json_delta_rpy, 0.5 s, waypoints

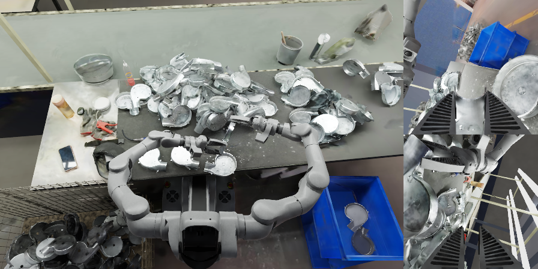R 593 -176 285, 35 91 -21, -17 28 95, 28. L 477 -130 137, 0 -95 -31, -43 28 -86, 57. Camera -107 13 1402, 47 -1 -88, 2 -100 2

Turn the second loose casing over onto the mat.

{"right": {"position": {"x": 1.3, "y": 2.8, "z": 4.6}, "rotation": {"roll": 0.1, "pitch": 0.4, "yaw": 0.2}, "grip": 0.25}, "left": {"position": {"x": 10.9, "y": -33.2, "z": -25.0}, "rotation": {"roll": 21.8, "pitch": -24.2, "yaw": -27.5}, "grip": 0.14}}
